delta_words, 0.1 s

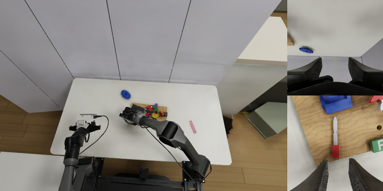R -58 1029 380, 8 98 17, 93 -1 -38, 27. L -309 905 325, -3 73 68, -100 -1 -3, 54. Camera 1091, 1 87 49, 100 -1 0

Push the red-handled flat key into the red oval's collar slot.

R right 1 down 14 away 4 tipleft 1 close 1 L right 0 tipaway 0 open 1
